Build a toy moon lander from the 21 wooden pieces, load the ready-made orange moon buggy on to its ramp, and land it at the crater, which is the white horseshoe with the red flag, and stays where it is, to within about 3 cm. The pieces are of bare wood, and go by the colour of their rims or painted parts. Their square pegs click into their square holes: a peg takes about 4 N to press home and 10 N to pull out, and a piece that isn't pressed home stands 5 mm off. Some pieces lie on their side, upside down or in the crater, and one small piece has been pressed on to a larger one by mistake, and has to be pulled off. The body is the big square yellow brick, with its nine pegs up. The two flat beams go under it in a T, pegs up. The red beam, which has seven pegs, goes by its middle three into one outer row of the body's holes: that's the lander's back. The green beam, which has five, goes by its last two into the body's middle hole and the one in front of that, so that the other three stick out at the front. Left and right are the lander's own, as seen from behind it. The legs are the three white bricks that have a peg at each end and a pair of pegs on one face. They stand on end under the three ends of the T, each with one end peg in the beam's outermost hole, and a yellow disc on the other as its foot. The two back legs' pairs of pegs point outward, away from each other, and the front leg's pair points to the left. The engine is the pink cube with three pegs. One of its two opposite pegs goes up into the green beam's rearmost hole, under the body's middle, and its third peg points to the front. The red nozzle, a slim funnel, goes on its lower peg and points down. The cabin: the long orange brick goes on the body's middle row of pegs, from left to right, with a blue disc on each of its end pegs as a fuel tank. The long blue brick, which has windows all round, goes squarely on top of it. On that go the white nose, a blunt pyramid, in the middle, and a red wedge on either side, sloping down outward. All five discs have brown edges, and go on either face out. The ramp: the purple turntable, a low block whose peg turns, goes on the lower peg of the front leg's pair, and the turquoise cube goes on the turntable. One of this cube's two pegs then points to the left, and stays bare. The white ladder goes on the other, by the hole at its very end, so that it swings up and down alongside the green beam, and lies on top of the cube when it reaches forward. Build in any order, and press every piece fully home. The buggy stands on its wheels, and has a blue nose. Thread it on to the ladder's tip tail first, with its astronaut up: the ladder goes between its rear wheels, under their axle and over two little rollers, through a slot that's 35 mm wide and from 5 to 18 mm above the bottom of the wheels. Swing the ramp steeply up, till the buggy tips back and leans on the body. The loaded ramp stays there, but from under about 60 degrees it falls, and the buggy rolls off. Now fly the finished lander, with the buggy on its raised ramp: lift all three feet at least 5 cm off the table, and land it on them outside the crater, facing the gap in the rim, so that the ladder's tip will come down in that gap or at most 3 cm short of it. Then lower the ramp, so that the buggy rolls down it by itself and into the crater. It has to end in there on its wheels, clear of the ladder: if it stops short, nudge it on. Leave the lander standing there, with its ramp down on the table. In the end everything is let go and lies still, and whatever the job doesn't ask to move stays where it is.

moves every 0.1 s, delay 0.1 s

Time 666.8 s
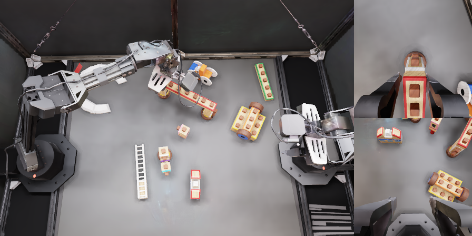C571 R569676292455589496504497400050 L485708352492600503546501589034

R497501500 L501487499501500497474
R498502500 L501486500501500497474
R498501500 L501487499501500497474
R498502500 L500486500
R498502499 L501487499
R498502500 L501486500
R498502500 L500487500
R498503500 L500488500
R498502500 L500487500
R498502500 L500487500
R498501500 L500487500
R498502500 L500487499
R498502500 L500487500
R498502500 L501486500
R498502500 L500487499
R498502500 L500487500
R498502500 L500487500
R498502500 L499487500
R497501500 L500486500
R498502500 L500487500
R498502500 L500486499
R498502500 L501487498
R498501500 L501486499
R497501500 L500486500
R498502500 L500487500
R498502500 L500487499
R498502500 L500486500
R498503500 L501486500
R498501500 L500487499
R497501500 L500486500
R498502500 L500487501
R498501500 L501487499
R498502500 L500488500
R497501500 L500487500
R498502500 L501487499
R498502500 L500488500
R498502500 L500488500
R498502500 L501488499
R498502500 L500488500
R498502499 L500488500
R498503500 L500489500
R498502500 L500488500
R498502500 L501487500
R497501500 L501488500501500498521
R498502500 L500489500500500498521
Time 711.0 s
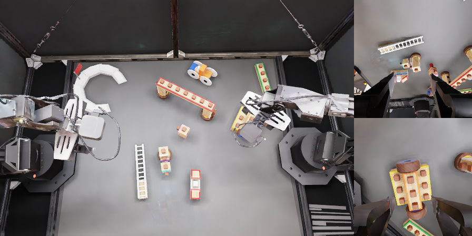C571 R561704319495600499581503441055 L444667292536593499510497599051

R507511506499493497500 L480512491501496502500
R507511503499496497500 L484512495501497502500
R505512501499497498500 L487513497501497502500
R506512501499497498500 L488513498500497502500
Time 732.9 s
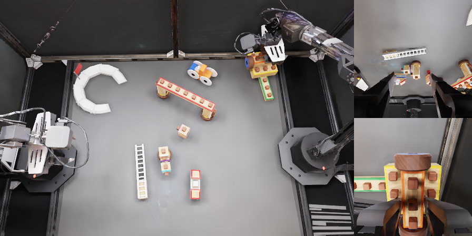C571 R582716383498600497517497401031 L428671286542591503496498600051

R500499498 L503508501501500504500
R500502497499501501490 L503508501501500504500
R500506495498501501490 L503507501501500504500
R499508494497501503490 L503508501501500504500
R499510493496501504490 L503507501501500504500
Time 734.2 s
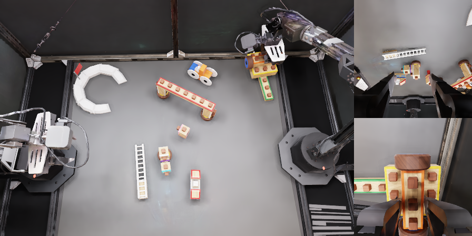C571 R582716383496600497516498401031 L428671286542591503496498600051

R500508496496500500490 L503508501501500504500
R500508495496500500490 L503508502501500504500
R500508496497501500490 L503508502502500504500
R500507496 L503508502501500504500
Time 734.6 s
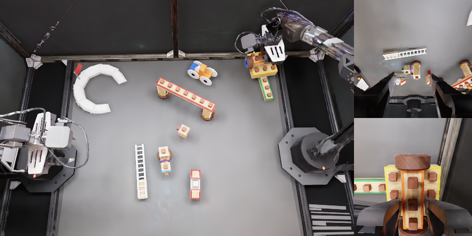C571 R582716383496600496516497401031 L428671285542591503496498600051

R500508495 L503508501501500504500
R500508495 L503507501501500504500
R500507495 L503508502502500504500
R501508495 L503508502502500504500
R500508495 L503507501501500504500
R500507496 L503506500501500504500
R500507496 L502508500501500504500
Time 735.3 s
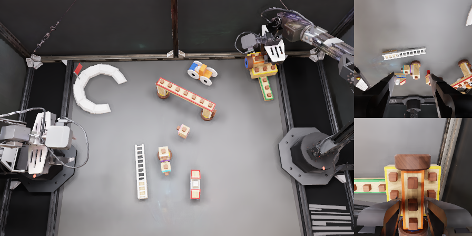C571 R582716383496600496516497401031 L428671286542591504496498600051

R500507496 L503507501501500504500
R500508495 L503508500501501504500
R500507495 L503507500501500504500
R500507495 L503507501501500504500
R500508496 L503507500501500504500
R500507496 L503507501501500504500
R500507496 L503507501501500504500
R501507497497501501490 L503507501501501504500
R501507497497500502490 L503508501501501504500
R501508497497501503490 L503507501501500504500
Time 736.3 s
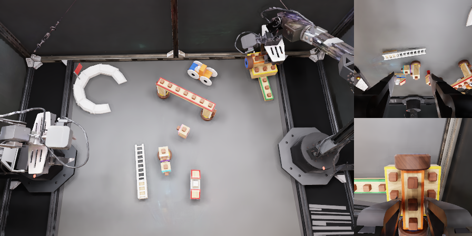C571 R582716383495600496516497401031 L428671286542591503496498600051

R502507495497501502490 L503507502502500504500
R502506495 L503507502501500503500
R502510493497501502490 L503508502501500504500
R504513492496501503490 L504507501501500504500
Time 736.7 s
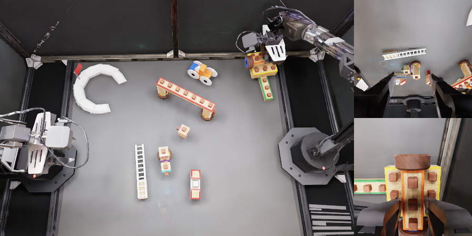C571 R582717383493600495516496401031 L428671286542591503496498600051

R501512493497501500490 L503509502502500504500
R499511494498500495490 L503507502502500504500
R500511495496500496490 L503507501501500504500
R503511496495501499490 L503508501501500504500
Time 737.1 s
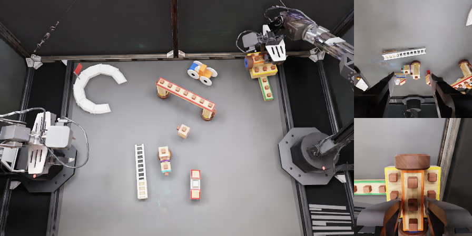C571 R581717383492600495515496401031 L428671286542591504496498600051

R504511493497501500490 L503508501501500504500
R505509491501501500490 L503508501501500504500
R505510493500501500490 L503508501501500504500
R503511495496500499490 L503507501501500504500
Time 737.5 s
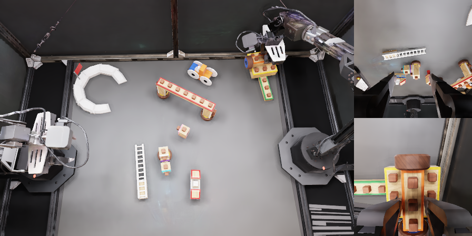C571 R581717383492600496515498401031 L428671286542591504496498600051

R503507497496500499490 L503508501501500504500
R503503498498500499490 L503508501501500504500
R502505497 L503508501501500504500
R503505497 L503508501501500504500
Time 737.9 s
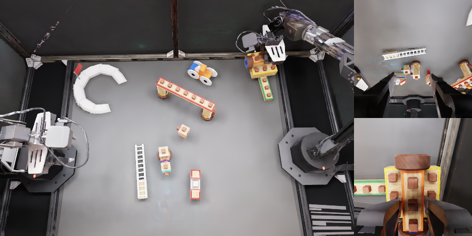C571 R581717383492600496515497401031 L428671286542591503496498600051

R503505497 L503508501501500504500
R502505497 L503508501501500504500
R503504498 L503507501501500504500
R503505497 L503508501501500504500
R503504497 L503508501501500504500
R503505497 L503508501501500504500
R502505498 L503508501501500504500
R503505497 L503508501501500504500
R503504497 L503508501501500504500
R503504497 L503508501501501504500
R503505497 L503508501501500504500
R503505497 L503507502502500504500
R503506496 L503508502502500504500
R503504497 L503508501501500504500
R503505497 L503508501501500504500
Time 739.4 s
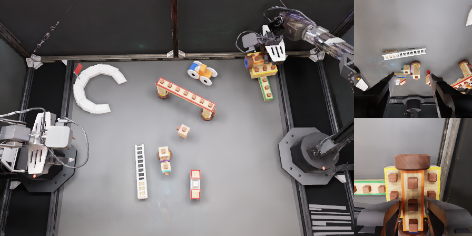C571 R581717383492600496515497401031 L428671286542591504496498600051

R502505497 L504507501501500504500
R503506496 L503508501501500504500
R502504497 L503508501501500504500
R501504497498500501490 L503509501501500505500
R500504498 L503508501501500504500
R500504498498500503490 L503507501501500504500
R501505497498500503490 L503508501501500504500
R504508496 L503507501501500504500
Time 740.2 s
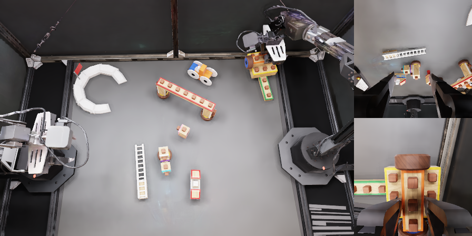C571 R581717383490599495516496401031 L428671286542591503496498600051

R505510495498500500490 L503508501501500504500
R506514493497501500490 L503508501501500504500
R506517491496501501490 L503507501501500504500
R505516492496500498490 L503508501501500504500
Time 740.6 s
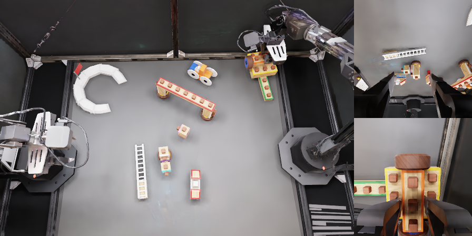C571 R581717383488599495516496401031 L428671286542591503496498600051

R503516494497499494490 L503507501501500503500
R504516494496500495490 L503508501501500504500
R506515496494501498490 L503508501501500504500
R506514492496501500490 L503508501501500504500
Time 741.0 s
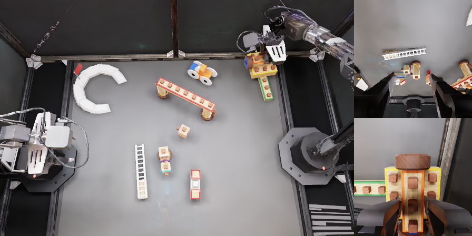C571 R581717383490599495516497401031 L428671286542591503496498600051

R506513489499501500490 L503508501501500504500
R505515491498501499490 L503508502502500504500
R505515494496501498490 L503508502501500504500
R503508496497500499490 L503508501501500504500
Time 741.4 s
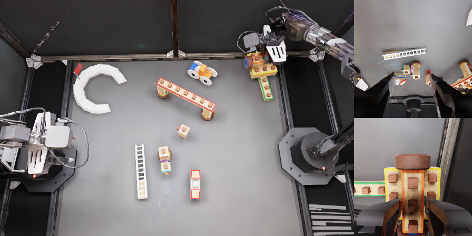C571 R581717383489599496516498401031 L428671286542591503496498600051

R502502498498500500490 L503508501501500504500
R502503498 L503508501501500504500
R503504497 L503508501501500504500
R502503498 L503508501501500504500
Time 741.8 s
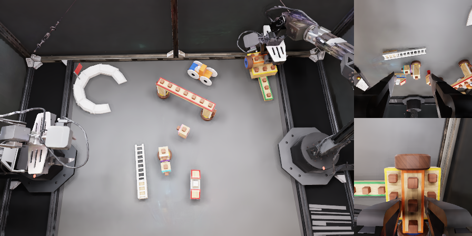C571 R581717383489599495516497401031 L428671286542591503496498600051

R502504497 L503508501501500504500
R502504497 L503508501502500504500
R503505496 L503507501501500504500
R502504497 L503507501501501504500
R503504497 L503508501501501504500
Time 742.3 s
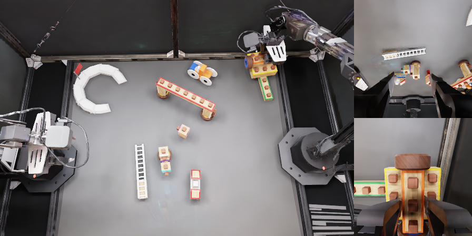C571 R581717383489599495516497401031 L428671286542591503496498600051

R503504497 L503508502502500504500
R502503497 L503507502502500504500
R503503498 L503508502501500504500
R502505497 L503508501501500504500
